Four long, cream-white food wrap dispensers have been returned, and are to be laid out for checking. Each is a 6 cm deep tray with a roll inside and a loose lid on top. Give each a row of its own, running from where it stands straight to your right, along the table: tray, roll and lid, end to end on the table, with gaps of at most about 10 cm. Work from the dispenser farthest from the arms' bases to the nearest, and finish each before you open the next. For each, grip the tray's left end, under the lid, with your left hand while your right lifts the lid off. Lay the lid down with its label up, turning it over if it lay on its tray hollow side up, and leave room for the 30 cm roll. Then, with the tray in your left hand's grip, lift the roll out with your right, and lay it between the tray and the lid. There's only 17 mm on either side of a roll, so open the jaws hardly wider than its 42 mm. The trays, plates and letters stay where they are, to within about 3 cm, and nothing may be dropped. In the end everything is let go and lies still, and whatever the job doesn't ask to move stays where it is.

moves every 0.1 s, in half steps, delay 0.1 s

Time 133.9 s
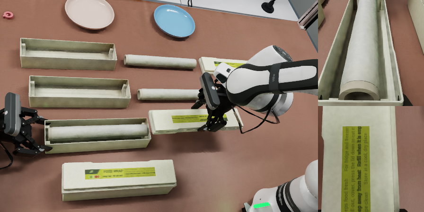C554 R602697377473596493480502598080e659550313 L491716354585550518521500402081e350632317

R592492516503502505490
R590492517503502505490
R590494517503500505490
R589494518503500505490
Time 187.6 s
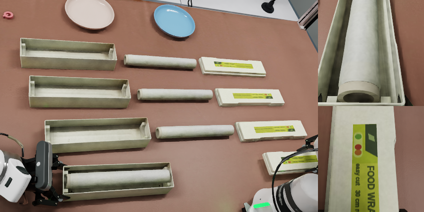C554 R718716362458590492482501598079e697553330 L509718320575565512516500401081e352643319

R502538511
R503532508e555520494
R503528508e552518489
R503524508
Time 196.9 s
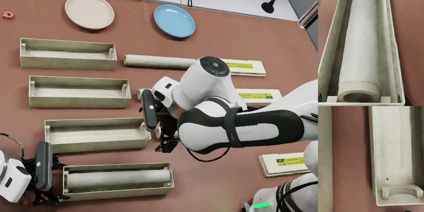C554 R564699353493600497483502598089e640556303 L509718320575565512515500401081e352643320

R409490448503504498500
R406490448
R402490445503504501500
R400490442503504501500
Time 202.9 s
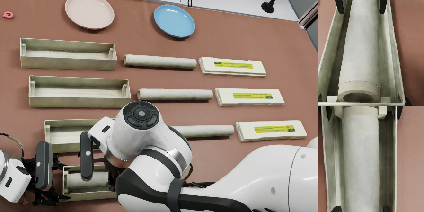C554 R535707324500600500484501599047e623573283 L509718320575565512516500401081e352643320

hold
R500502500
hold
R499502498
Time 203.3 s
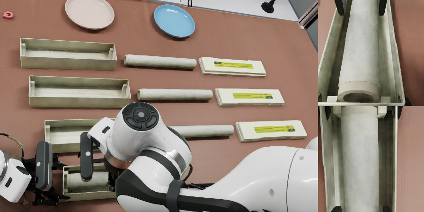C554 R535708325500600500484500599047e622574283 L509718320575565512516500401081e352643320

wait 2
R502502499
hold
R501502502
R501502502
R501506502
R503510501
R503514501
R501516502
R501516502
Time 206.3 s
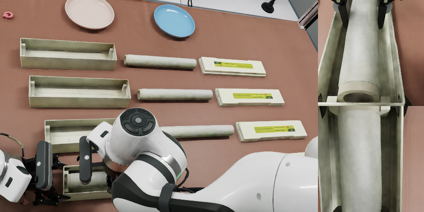C554 R535713324500600500484500599042e620577282 L509718320575565512516500401081e352643320

R500500500500500500460
R500500500
R500500500
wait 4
R500484500
R500468500
R500444500
R500418500
R507394500
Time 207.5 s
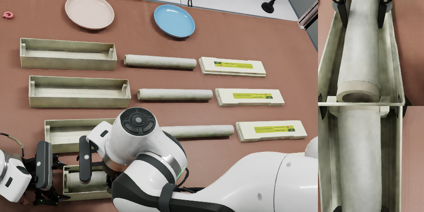C554 R534712325500600500484500599042e621576282 L509718320575565512516500401081e352643320

R517382497
R548392494492502495490
R575408496488502496490
R603442499485504495490
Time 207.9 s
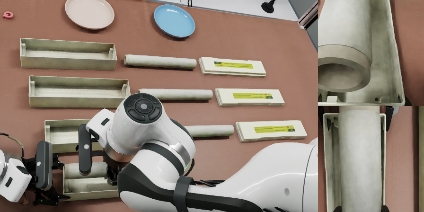C554 R532698327498600503482497598042e626571283 L509718320575565512516500401081e352643320

R625470500484504493490
R631490499481502493490
R631498499482500494490
R626500497482498494490
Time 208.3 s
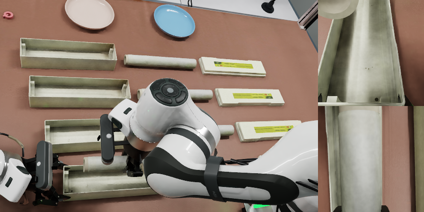C554 R547693331500600498484502599042e637561290 L509718320575565512516500401081e352643320

R623502494481496495490e585440595
R620506489479496497490e584446594
R619510487479496497490
R621518486481494495490
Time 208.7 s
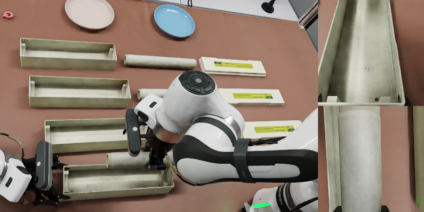C554 R560691335501600494484506599042e645555296 L509718320575565512516500401081e352643320

R620524489482494494490
R619526490484496493490
R617524495484498493490
R621518502488498491490
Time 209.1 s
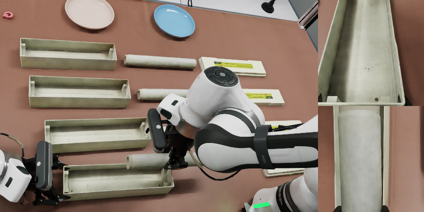C554 R575693335500599484482515597042e654552298 L509718320575565512516500401081e352643320

R623514508490498492490
R626510509492498491490
R627508508494498490490
R629508507494498490490
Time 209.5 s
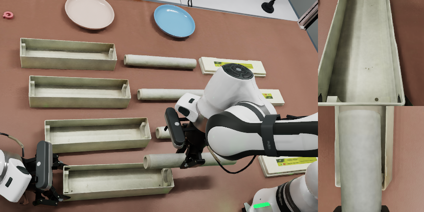C554 R589695339501598479481521596042e657552295 L509718320575565512516500401081e352643320

R628508505492498491490
R629510503490498492490
R628510501490498492490
R620526496489500493490
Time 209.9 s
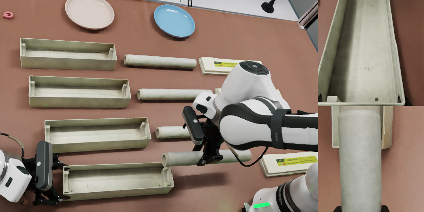C554 R603695343503597476480524595042e660553291 L509718320575565512516500401081e352643320

R613540493489500493490
R590566486490500492490
R567580487493500493490
R544574480491500494490
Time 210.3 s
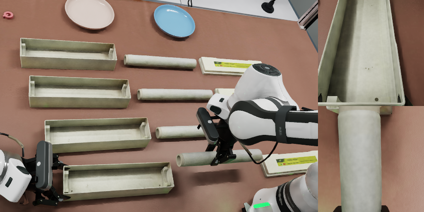C554 R615700346504597476481524595042e660553293 L509718320575565512516500401081e352643320

R528576469488500496490
R521570466485500495490
R519568467485500495490
R523560465487498494490
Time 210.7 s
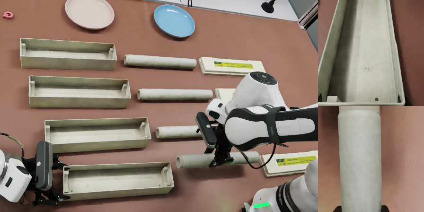C554 R616707347504597477481524595042e657551302 L509718320575565512516500401081e352643320

R521554466487498494490
R520546464487498494490
R518542465489500493490
R517538466489500493490
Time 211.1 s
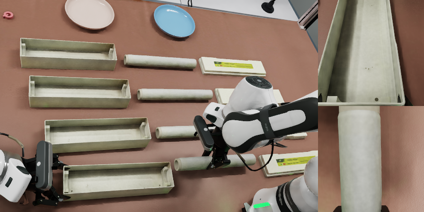C554 R616713347503597475480525595042e655550314 L509718320575565512516500401081e352643320

R516536464491500494490
R515530463490500495490
R515524463490500495490
R515520463491498494490
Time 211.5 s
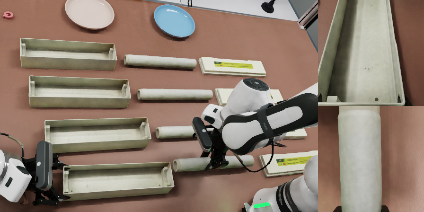C554 R616716347503597474481526595042e654551321 L509718320575565512516500401081e352643320

R517518466491498494490
R517516466493498493490
R514516470491500494490
R514512477495500496490
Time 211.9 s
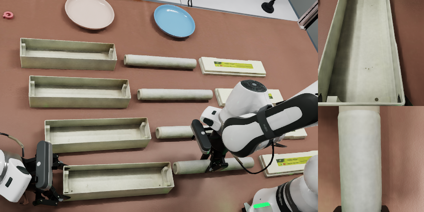C554 R617717344505596472481528594042e654551324 L509718320575565512516500401081e352643320

R510508486
R507506496
R506504501
R504502502
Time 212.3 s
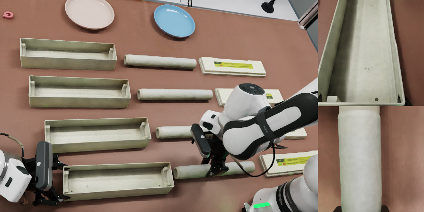C554 R618718342506595471481530594042e654552327 L509718320575565512516500401081e352643319

hold
hold
hold
R499498503500500500540 L498500501500500500514
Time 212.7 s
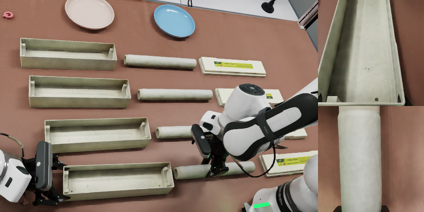C554 R618718342506595471481530594042e654552328 L509718320575565512516500401081e352643319

R499498503500500500540 L497500499500500500509
R499498503500500500540 L497498499500500500509
R499498503500500500540 L498498501500500500505
R498480508500500500526 L480482498
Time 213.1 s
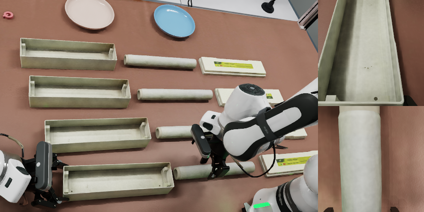C554 R618718342506595471481530594069e654552327 L509718320575565511515500401089e352643319

R497460514500500500512 L461464498
R497436521 L444454497
R497416533 L428448498
R498402542507496500500 L425452500501498506500
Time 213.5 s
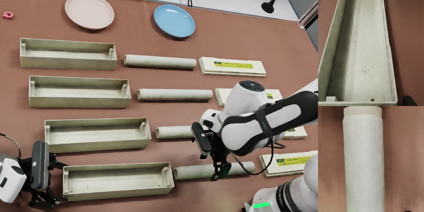C554 R618715342506594467483533593089e655551322 L507715319578562511515499401089e350641317

R496396543510496501500 L428458498501498509500
R492396536508496502500 L446472496501500509500e472428459
R486404527508496505500 L463484497499500510500e481450469
R486420518504496507500 L476492499498500508500
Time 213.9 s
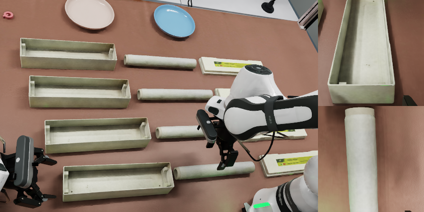C554 R619704348509595469484532593089e656551303 L500709318577562512515500401089e345633311

R484432512503496508500 L485494502
R485440507501496509500 L489498505
R484446505499496510500 L489498505
R483450503500496507500 L489498505
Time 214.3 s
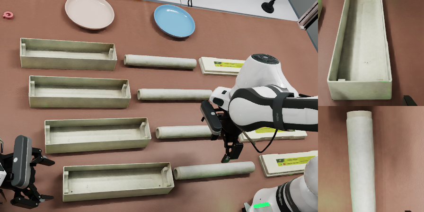C554 R618696351509595471484530594089e657553293 L499709318577563511514499401089e344631309

R485458502500496507500 L489498505e492492486
R486460500500496507500 L489500502e492496486
R488460500500494507500 L491500501
R489458502500494507500
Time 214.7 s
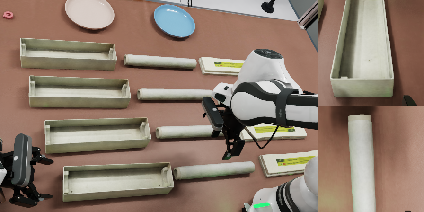C554 R618693351508595470484530594089e658553291 L498708318575565511515500401089e343630308

R489456502501494506500
R489458502501494506500
R491464501501494506500 L504502500
R492468498500492504500 L504502500
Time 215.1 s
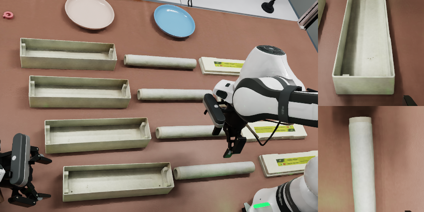C554 R617691352507595470485530594089e658554289 L497708318575565512516500401089e343630307

R492472495500492504500 L504502500
R492474495500492504500 L504502500
R491474496501494506500 L504502500
R491474496501494506500 L504502500
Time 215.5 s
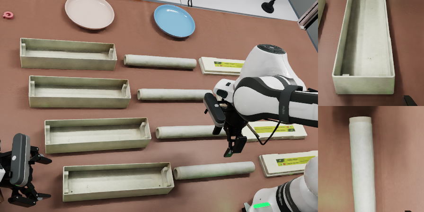C554 R617690352507595470484531594089e658554288 L497708318575565512515500401089e343630307

R492476498500494504500 L504502500
R493484497 L504502500
R496492498 L504502500
L504502500
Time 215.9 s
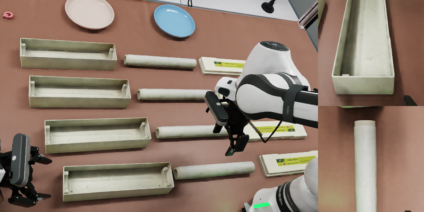C554 R616687352507595471481530593089e660555286 L497708318575565512515500401089e343630307

L503502501
R499506498 L504502502
R499506498 L502502503
R499506498 L502502503
R499506498 L502500503
R499506498 L504500502
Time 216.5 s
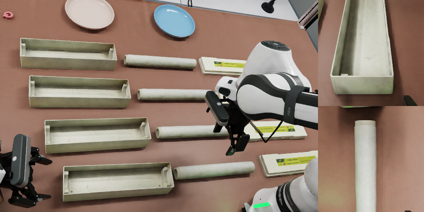C554 R617687352507596471480529594089e660555284 L497709318575565511515500401089e343630307

R497504499 L504498502
R497504499 L504498500
R496504500 L504498500
R498504501 L504498500
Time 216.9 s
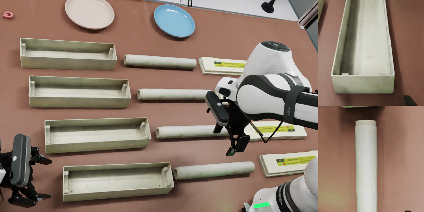C554 R617687352507595471481530594089e660555284 L497709318575565511515500401089e343630307

R498504501 L503496501
R498504501 L504496502
R497502499 L504498502
R496502500
R497502502
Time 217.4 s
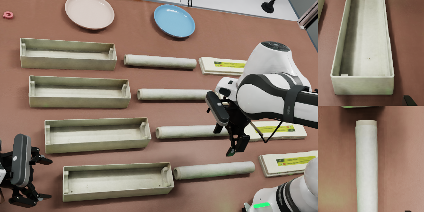C554 R617687351507595470481530593089e660555285 L497709318575565511515500401089e343631307

R497500502
R497500502
hold
hold
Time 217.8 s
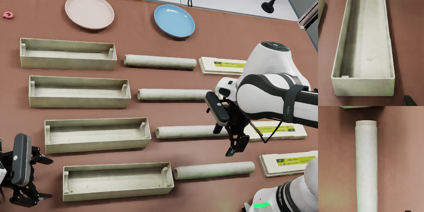C554 R617687352506595470481530593089e660555285 L498709318575565511515500401089e343631307

hold
hold
hold
hold
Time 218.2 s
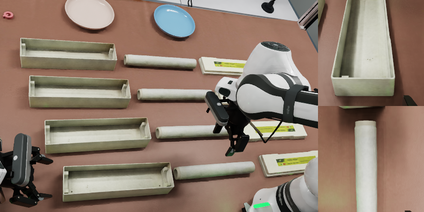C554 R617687352506595470481530593089e660555285 L498709318575565511515499401089e343631307

hold
hold
hold
hold
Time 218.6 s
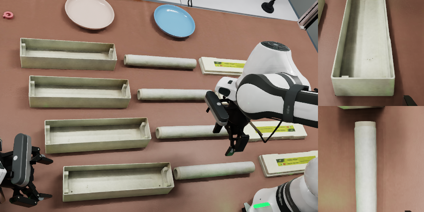C554 R616687352506595471481530593089e660555285 L498709318575565511515500401089e343631307

hold
hold
hold
hold
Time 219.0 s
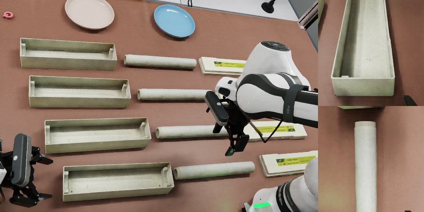C554 R616687352506595471481530593089e660555285 L498709318575565511515500401089e343631307

done
